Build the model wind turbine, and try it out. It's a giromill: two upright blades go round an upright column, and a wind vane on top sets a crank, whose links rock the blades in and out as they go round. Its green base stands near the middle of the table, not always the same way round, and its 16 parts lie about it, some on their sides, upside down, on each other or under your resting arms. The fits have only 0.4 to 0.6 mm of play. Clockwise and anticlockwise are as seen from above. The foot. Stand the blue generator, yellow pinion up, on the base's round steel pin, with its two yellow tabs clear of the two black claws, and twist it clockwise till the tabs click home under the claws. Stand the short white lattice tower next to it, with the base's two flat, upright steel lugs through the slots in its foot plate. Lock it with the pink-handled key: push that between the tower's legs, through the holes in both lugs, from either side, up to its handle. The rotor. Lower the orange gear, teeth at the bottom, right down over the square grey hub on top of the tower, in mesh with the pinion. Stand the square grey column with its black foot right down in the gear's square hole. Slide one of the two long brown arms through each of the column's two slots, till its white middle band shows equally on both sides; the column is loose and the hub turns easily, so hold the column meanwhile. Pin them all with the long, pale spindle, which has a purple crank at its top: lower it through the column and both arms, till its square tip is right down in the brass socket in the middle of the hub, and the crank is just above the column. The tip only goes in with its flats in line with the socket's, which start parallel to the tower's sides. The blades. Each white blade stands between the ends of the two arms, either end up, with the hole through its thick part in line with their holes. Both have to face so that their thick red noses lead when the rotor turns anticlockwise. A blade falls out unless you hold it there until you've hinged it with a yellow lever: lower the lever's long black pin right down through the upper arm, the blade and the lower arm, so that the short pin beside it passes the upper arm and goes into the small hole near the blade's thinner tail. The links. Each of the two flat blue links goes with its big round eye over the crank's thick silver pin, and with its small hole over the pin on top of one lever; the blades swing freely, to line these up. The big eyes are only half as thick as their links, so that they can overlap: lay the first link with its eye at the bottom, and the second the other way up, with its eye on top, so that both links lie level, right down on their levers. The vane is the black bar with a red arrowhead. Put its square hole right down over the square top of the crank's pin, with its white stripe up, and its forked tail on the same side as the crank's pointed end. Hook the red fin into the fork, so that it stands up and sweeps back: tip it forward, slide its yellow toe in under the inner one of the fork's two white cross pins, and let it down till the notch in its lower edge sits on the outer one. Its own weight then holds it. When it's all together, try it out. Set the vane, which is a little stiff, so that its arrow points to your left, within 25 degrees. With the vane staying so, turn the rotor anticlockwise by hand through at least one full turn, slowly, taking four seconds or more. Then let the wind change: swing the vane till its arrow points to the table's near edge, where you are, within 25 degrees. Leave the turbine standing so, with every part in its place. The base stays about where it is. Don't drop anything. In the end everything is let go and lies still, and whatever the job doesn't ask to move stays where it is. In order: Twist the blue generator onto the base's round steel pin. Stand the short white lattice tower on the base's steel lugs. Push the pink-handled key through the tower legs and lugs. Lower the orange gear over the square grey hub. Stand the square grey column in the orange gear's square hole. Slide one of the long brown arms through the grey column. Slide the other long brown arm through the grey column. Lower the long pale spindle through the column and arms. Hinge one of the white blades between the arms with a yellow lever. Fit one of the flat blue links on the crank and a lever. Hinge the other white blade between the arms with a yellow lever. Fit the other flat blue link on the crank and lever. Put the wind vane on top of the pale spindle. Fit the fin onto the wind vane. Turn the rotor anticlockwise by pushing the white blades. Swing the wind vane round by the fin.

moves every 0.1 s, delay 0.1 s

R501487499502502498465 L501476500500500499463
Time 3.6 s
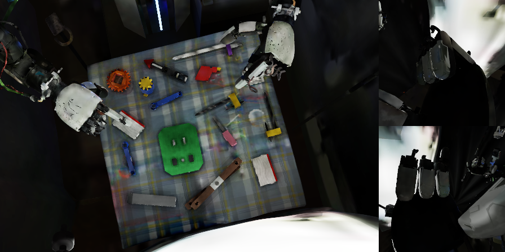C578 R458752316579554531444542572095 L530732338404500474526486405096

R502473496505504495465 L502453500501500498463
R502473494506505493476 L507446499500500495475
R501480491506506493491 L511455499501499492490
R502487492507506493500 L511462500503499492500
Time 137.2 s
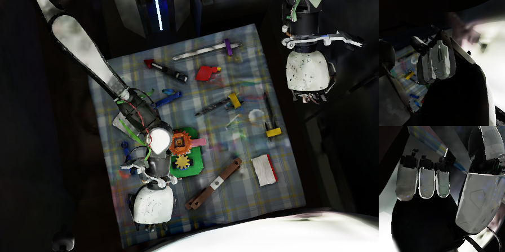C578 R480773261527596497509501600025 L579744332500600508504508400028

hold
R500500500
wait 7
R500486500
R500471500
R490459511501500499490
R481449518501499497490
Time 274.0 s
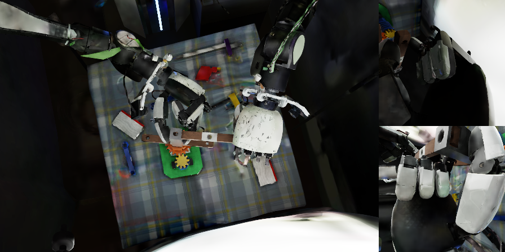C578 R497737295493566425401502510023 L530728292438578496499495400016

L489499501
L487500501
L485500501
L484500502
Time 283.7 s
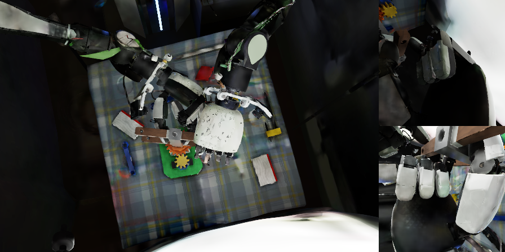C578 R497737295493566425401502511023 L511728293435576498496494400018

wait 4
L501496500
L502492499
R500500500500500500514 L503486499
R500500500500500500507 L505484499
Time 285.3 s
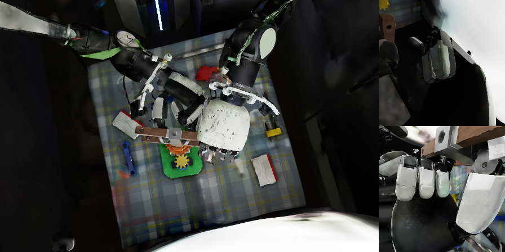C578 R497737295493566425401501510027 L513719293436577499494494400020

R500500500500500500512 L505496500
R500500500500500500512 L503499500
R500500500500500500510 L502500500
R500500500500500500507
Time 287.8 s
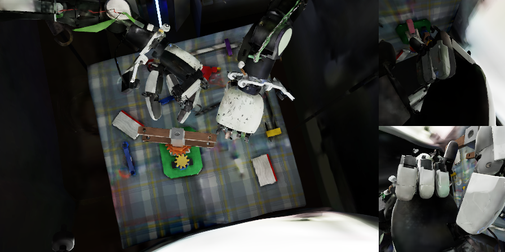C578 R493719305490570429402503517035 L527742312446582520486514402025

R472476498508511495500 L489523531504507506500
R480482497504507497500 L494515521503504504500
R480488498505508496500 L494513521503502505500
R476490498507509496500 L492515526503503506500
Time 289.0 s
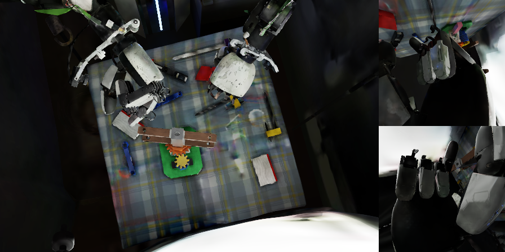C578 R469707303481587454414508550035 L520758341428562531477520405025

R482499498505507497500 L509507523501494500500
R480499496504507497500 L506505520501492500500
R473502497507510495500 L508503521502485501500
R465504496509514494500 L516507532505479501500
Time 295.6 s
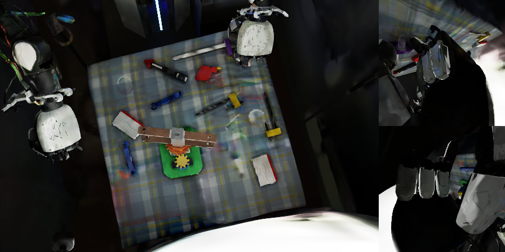C578 R422743298497600508462492592035 L535772366431572502524525406024

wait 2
L500501500500500500490
L499501500500500500490
L499501500500500500493
hold
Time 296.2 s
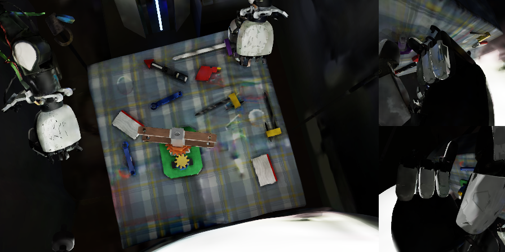C578 R422743298497600508462492592035 L535773366431572502524526406015

hold
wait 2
L497503500
L496504500
L496503501
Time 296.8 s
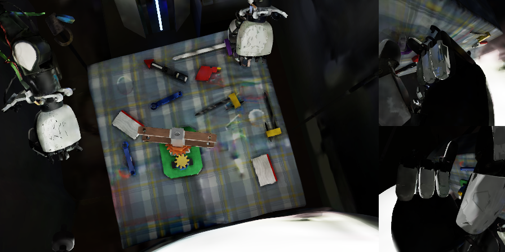C578 R422743298497600508462492592035 L535773366431573501525525406013

L497503501
L497502501
L498501501501500501494
L499500501501500501494
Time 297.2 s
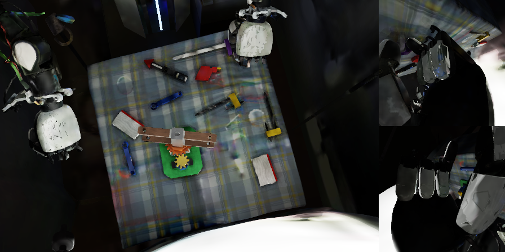C578 R422743298497600508462492592035 L535773365431573501525524406011

L499500502
L499500502
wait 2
L498501501500501500490
L498501501
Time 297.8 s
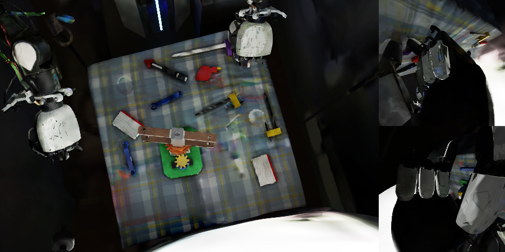C578 R422743298497600508462492592035 L535773365431573501525525406009

hold
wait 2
L498502501
L498502501
L499501501
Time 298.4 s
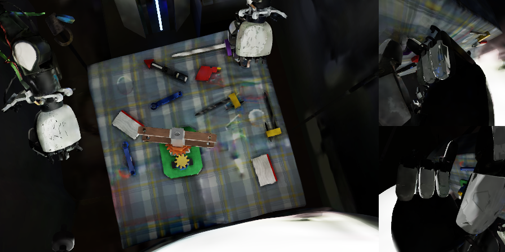C578 R422743298497600508462492592035 L535773365431573500525524406009

hold
L499501502
hold
L500500500
hold
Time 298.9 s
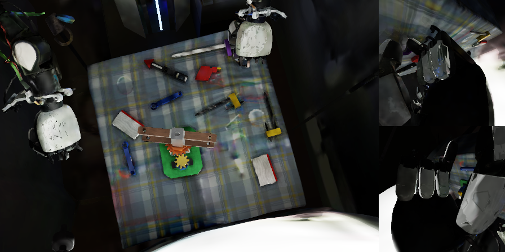C578 R422743298497600508462492592035 L535774365431573500525524406009

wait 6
L500486500
L500473500
L500463499
L505459494497498499495
L506473494497497500495
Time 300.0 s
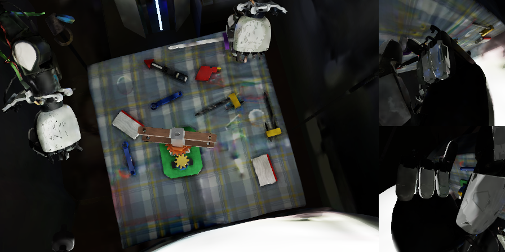C578 R422743298497600508462492592035 L534764367432573505522527406009

L504487495497496501495
L505495497498498499495
L504497497
L504497497
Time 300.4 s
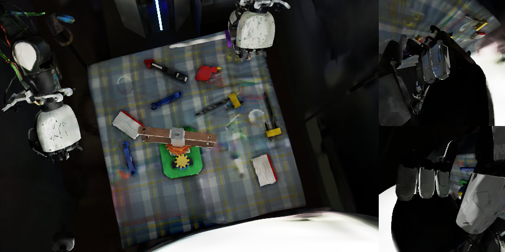C578 R422743298497600508462492592035 L534761366431572503523526406009

L504497496
L503498497
L502498498
L501499498
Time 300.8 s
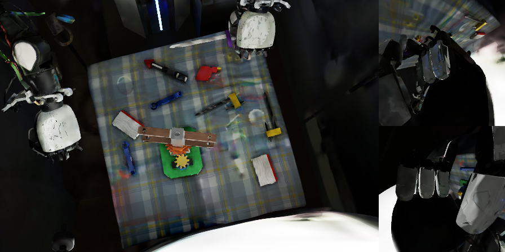C578 R422743298497600508462492592035 L534761366431573502524525406009

L501499499
hold
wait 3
L488497492497507502495
L476494484494514503495
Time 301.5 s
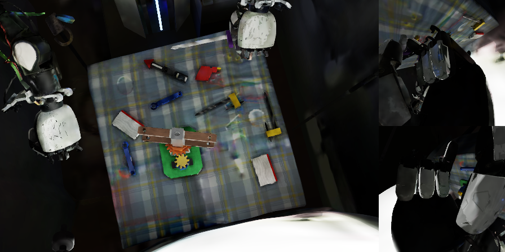C578 R422743298497600508462492592035 L534760365431573502523524406009

L470492480492518504495
L468492481492519504495
L471492482491520502495
L472491483491519501495
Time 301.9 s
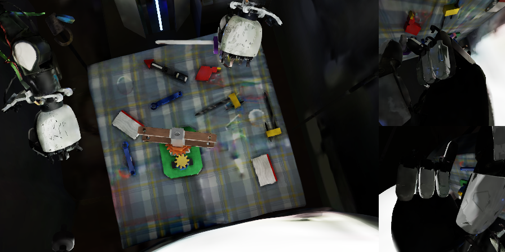C578 R422743298497600508462492592035 L522756358430571511497513401009

L473490483491519500495
L473489483490518500495
L474488484490518499495
L475488484489518498495
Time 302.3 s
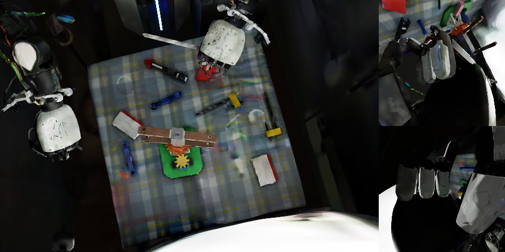C578 R422743298497600508462492592035 L513752351435574518472500404009

L476487484489517497495
L478488483489517496495
L478486483489516497495
L480486483488516495495
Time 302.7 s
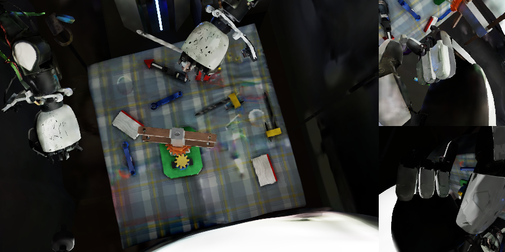C578 R422743298497600508462492592035 L505747344443580520451487414009

L481485482487515493495
L482485481487515493495
L482483481488513493495
L484482480488513492495
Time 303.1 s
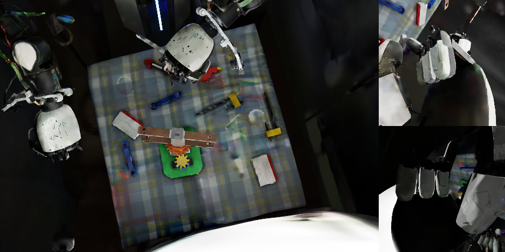C578 R422743298497600508462492592035 L499740337455588515434478429009

L486481479487512491495
L487479476485511489495
L489477474483510488495
L490475473481510487495
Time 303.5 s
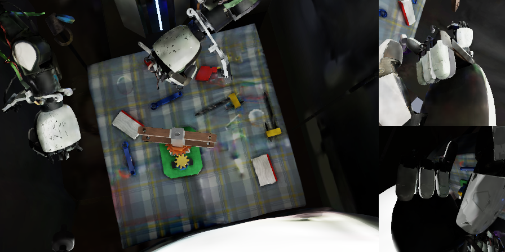C578 R422743298497600508462492592035 L494733329468595504421476444009

L491473474483508488495
L492472475484507489495
L493469473484506489495
L494467473484505489495
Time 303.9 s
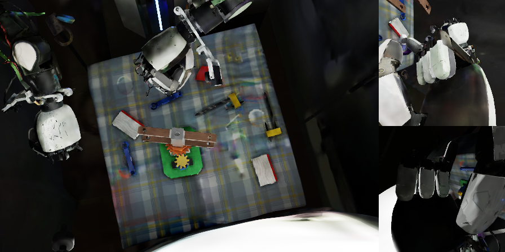C578 R422743298497600508462492592036 L492723320482597487413478456009

L495463473483503488495
L496461474484502488495
L498457475483501488495
L499455475483500488495
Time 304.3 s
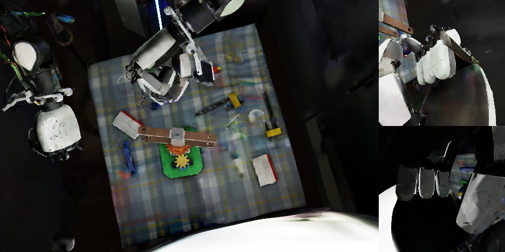C578 R422743298497600508462492592036 L492707309498593464408484464009

L501451476482499488495
L502449477483498488495
L503445480483497489495
L505443482483496489495
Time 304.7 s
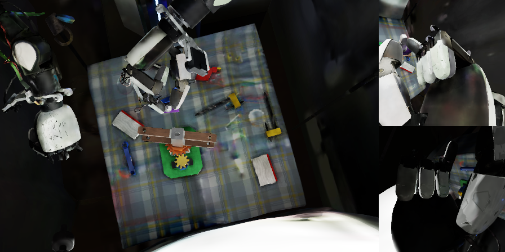C578 R422743298497600508462492592036 L493690301512583446407490464009

L504458487486496491495
L504473491489496494495
L501493496494498496495
L500505498
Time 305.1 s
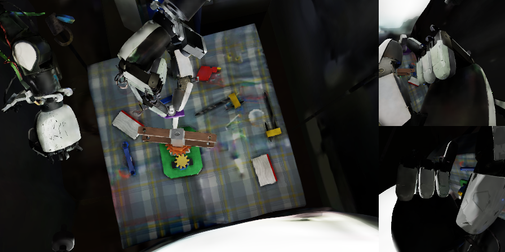C578 R422743298497600508462492592036 L496675296523570433408493461009

L499510500
L499510500
L498507500
L500507499
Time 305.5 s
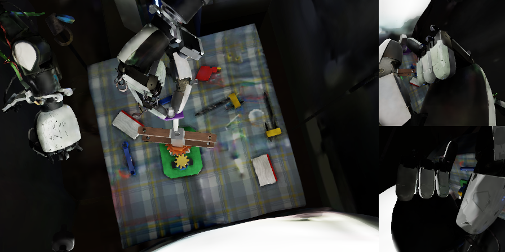C578 R422743298497600508462492592036 L495678296524570432408494461009

L500507499
L500505500
hold
hold
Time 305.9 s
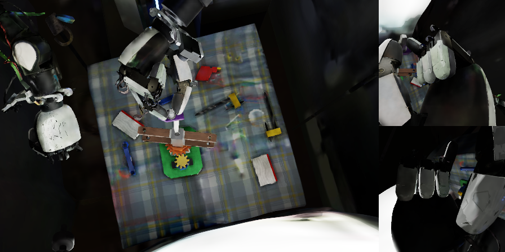C578 R422743298497600508462492592036 L495681296524570432408494461009

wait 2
L499502498
L498503497501500499495
L497504497502499498495
L497504497
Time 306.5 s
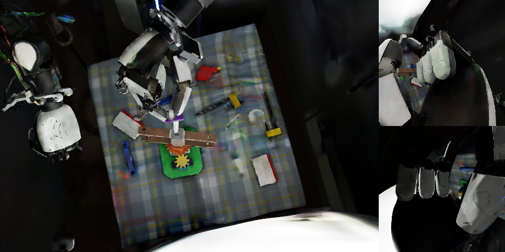C578 R422743298497600508462492592036 L495682295525570433408495460009

L496503497501500498495
L495503497
L496504497501500498495
L496504497501500497495
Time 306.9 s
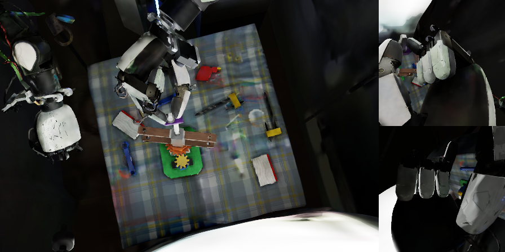C578 R422743298497600508462492592036 L494683294526570434408497460009

L497502498
L498501499
hold
hold
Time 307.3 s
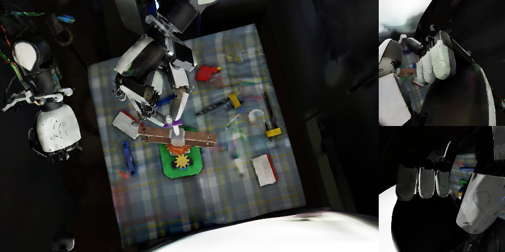C578 R422743298497600508462492592036 L494683294528570434408499460009

L498502501501499499495
L497503501
L497503500
L499504500
L500505500
